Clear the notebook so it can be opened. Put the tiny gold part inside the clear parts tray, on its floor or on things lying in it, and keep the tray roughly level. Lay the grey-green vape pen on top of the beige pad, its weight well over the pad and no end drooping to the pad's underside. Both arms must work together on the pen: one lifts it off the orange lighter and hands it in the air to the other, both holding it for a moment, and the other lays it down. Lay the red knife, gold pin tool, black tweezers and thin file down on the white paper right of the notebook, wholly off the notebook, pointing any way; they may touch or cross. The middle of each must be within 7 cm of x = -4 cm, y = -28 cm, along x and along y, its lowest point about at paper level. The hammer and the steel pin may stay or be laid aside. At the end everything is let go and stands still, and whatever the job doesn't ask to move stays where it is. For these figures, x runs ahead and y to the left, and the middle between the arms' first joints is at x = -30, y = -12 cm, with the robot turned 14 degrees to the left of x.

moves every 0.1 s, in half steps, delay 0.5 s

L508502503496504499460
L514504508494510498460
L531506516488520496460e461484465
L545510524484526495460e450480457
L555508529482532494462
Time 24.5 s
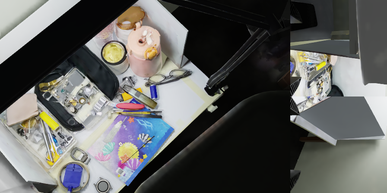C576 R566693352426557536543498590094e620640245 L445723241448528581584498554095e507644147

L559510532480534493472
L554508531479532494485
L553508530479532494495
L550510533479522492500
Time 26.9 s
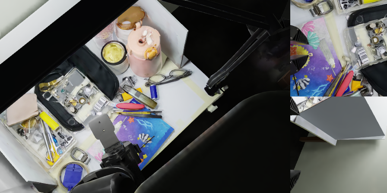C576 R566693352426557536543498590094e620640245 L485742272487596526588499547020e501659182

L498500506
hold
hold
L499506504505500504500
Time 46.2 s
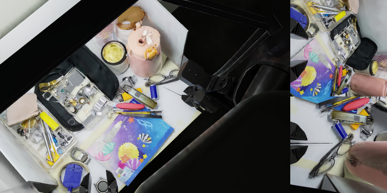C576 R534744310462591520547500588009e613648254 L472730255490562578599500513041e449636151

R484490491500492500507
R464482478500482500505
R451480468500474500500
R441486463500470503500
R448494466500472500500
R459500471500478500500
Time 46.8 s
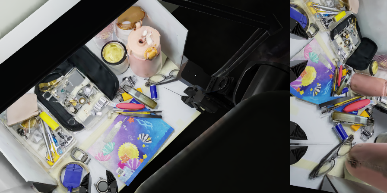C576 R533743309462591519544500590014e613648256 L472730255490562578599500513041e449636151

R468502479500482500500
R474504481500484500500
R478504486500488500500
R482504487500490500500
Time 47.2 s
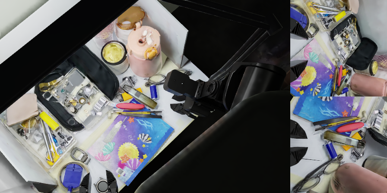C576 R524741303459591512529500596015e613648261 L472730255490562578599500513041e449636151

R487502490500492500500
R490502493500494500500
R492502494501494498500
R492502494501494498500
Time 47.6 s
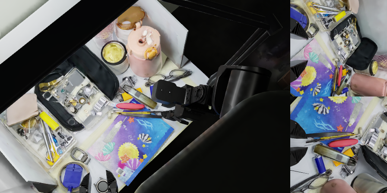C576 R517741299458591507516500599015e610650266 L472730255490562578599500513041e449636151

R492502494500494500500
R494502495
R495502496500496500500
hold
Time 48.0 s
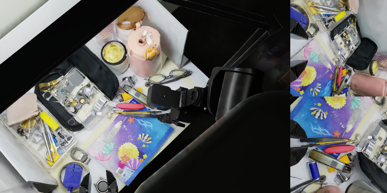C576 R514742297458591504511500599015e609651269 L472730255490562578599500513041e449636151

hold
hold
hold
R497506500
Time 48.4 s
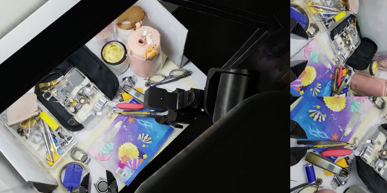C576 R513742295458591503508500600015e608651270 L472730255490562578599500513041e449636151

R494512501
R490518500
R487522500
R492520501
R497516500
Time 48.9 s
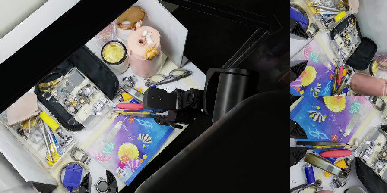C576 R513742296458591503507500600015e607651270 L472730255490562578599500513041e449636151

R500512500
R498508499
R498504499
hold
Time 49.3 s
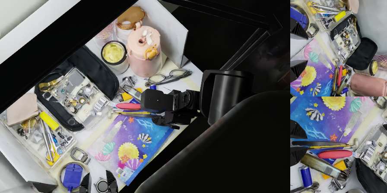C576 R511746296458591503507500600015e605652270 L472730255490562578599500513041e449636151

R500502500500500500484
R500502500500500500484
R500500500500500500490
R500500500500500500491
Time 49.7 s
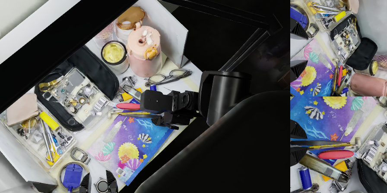C576 R511748296458591503507500600015e605653270 L472730255490562578599500513041e449636151

R501500496500500500491
R500498493
R502486487
R506474482
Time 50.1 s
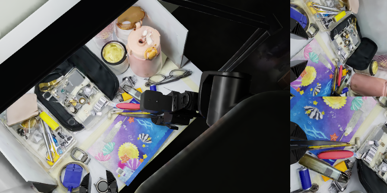C576 R511748296458591503507500600010e605653270 L472730255490562578599500513041e449636151

R508468486
R509468492
R507480498
R501492498
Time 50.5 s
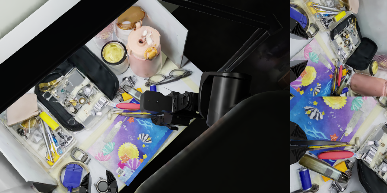C576 R511747295458591503507500600010e605652270 L472730255490562578599500513041e449636151

hold
hold
hold
R509496504500506500491
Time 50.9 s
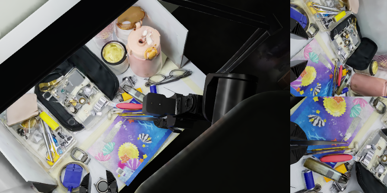C576 R512742293458591503507500600010e608651269 L472730255490562578599500513041e449636151

R518496509500510500491
R538496513500520500491
R553494520500528500491
R563498523499532502491
R566500525499532502491
R556502519498524499491
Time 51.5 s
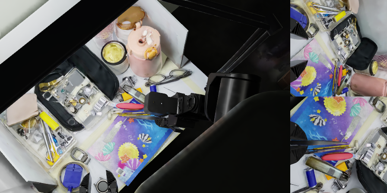C576 R514741294458591504510500599010e610650266 L472730255490562578599500513041e449636151

R553508520500520500491
R557514523500522500491
R554516515500518497491
R532520511500510500491
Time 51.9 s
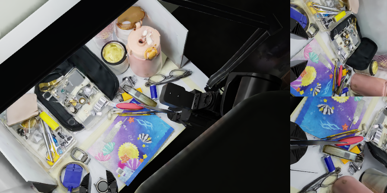C576 R526741298460591513531500595010e614647258 L472730255490562578599500513041e449636151

R520530507499508502491e504498508
R516534502e502502514
R506528502
R497516500
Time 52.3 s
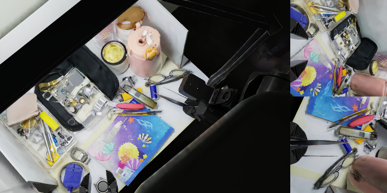C576 R537743303462591519544500590010e617644252 L472730255490562578599500513041e449636151

R497510500
R497502500500500500514
R498500499500500500506
R497488500e510494513
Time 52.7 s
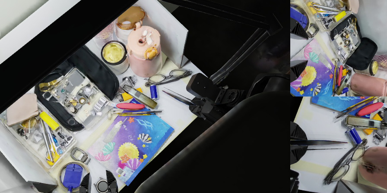C576 R539749303463591520547500588010e617644252 L472730255490562578599500513041e449636151

R497476500e516490512
R497470500
R498470499
R499480502
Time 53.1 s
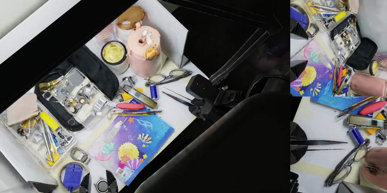C576 R540750303463591519547500588016e617644253 L472730255490562578599500513041e449636151

R500492500
hold
hold
hold
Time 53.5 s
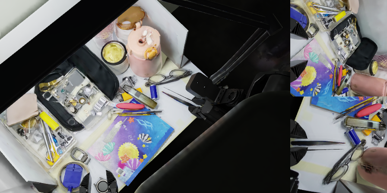C576 R539745303463591519547500588016e619643254 L472730255490562578599500513041e449636151

hold
R486496499500494500500
R468492496500490500500
R442486494502482501500
R429486491502476501500
R425486493500476503500
R425490493500476503500
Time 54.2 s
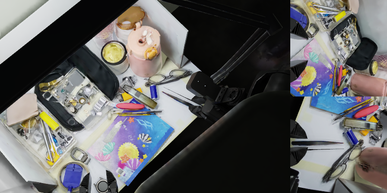C576 R539744303463591519546500589016e619643255 L472730255490562578599500513041e449636151

R426498492500476500500
R424502490500474500500
R448500496502482501500
R457502497503486500500
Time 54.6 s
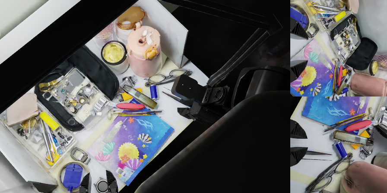C576 R526741301460591513533500595016e615647262 L472730255490562578599500513041e449636151

R456506492501484498500
R451502495500484500500
R462502497500488500500
R468502499500490500500
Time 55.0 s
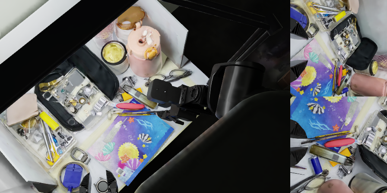C576 R513741300458590507517500598016e608651271 L472730255490562578599500513041e449636151

R476502495500492500500
R481500498502494501500
R484502498
R484502498500496500500
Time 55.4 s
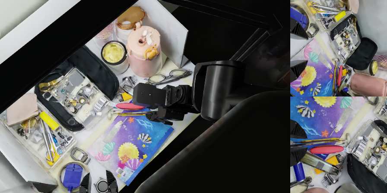C576 R505742298458591503508500600016e602653276 L472730255490562578599500513041e449636151

R484500498500494500500
R486500499
R487500500500496500500
R488502499
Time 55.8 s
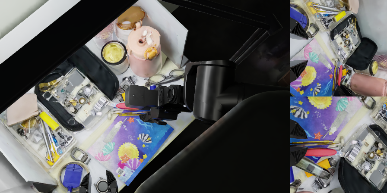C576 R501742298458591502503500600016e599654279 L472730255490562578599500513041e449636151

R494500501
hold
hold
hold
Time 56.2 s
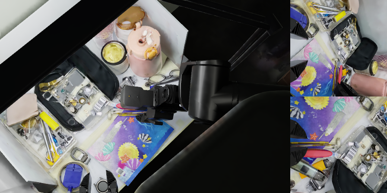C576 R499742297458591500501500600016e597654280 L472730255490562578599500513041e449636151

R496504499
R492510497
R488516496
R488520496
R491520498
R497518500
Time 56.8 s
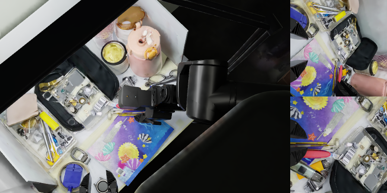C576 R498742297458591500500500600016e596654280 L472730255490562578599500513041e449636151

R498512499
R499510494
R500508493
R505508494
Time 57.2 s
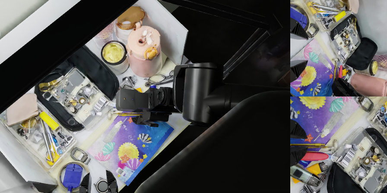C576 R496746296458591499500500600016e594655280 L472730255490562578599500513041e449636151

R506508495
R505508496
R505506496500500497484
R507506498500500497484
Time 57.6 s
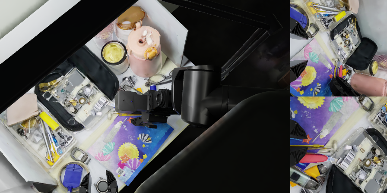C576 R495747296457590500500500600016e593655279 L472730255490562578599500513041e449636151

R504504498500500500491
hold
R507490500
R512476501
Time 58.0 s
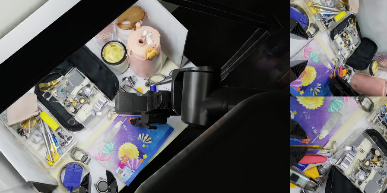C576 R496748295458591500500500600010e593656279 L472730255490562578599500513041e449636151

R507464500
R503462500
R500478497
R496490499
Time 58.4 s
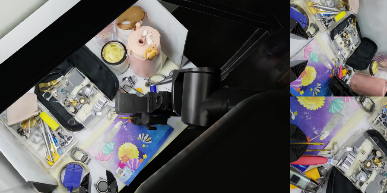C576 R497748295458591500500500600004e594655279 L472730255490562578599500513041e449636151

R497496498
R497496498
R497496498
R496496499
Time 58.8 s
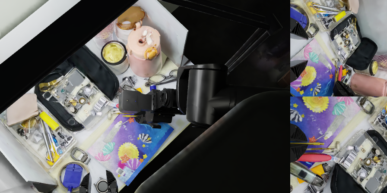C576 R499743295458591500500500600004e596655279 L472730255490562578599500513041e449636151

R496496499
hold
hold
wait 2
R509498504500506500496
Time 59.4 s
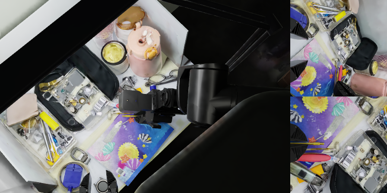C576 R498742295458591500500500600004e597654279 L472730255490562578599500513041e449636151

R520498507500512500496
R542498511500522500496
R556496515498532499496
R570500518498536499496
R568500519500534500496
R556502515500524500496
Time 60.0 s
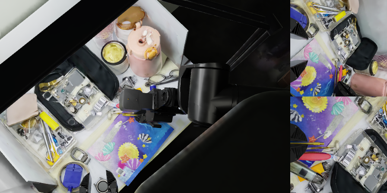C576 R500742296458591502504500600004e599654276 L472730255490562578599500513041e449636151

R554506515500522500496
R563512520500526500496
R562514514498522499496
R547522511498516499496
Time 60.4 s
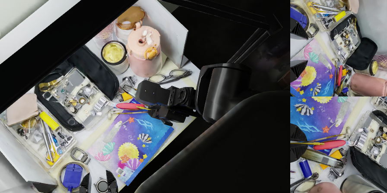C576 R510741300459591510524500597004e604653268 L472730255490562578599500513041e449636151

R533532510500514500496
R523524503500508497496
R511522498e505500514
R500526500e503502520
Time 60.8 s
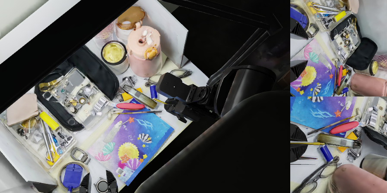C576 R524743304461591517542500591004e610650259 L472730255490562578599500513041e449636151

R502522501
R501512498
R500504500502500501514
R500502500500500500506
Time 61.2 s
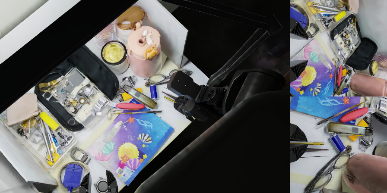C576 R528747305463591520547500588004e611649256 L472730255490562578599500513041e449636151

R502492497
R504480498
R502472501e517492510
R502472501e517490510
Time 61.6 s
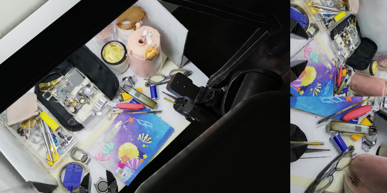C576 R527750305462590520547500588005e611649258 L472730255490562578599500513041e449636151

R500482500
R498494499
hold
hold
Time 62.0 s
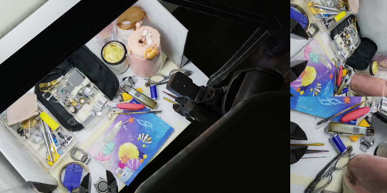C576 R528747305463591520548501588010e612649258 L472730255490562578599500513041e449636151

hold
hold
R488496499502496501517
R473490499500490503517
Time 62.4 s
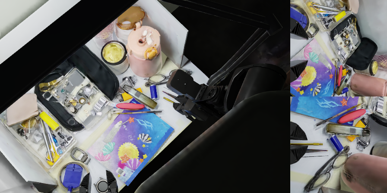C576 R528744305463591520547500588010e613648260 L472730255490562578599500513041e449636151

R447484500502484504513
R430482502502478504505
R433484499501480506500
R436490505502480504500
R431496498502478504500
R426496502504478505500
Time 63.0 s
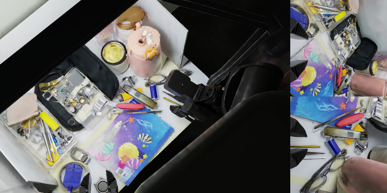C576 R523743305461590518542500591025e611649263 L472730255490562578599500513041e449636151

R454498501502486504500
R462500501502488501500
R460504500502486501500
R454500501502486504500
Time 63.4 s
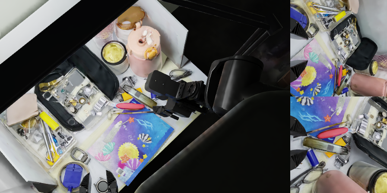C576 R511741304456589512529501596026e607652270 L472730255490562578599500513041e449636151

R464500501500488503500
R472500501502490501500
R478500503502494501500
R483502500500494500500
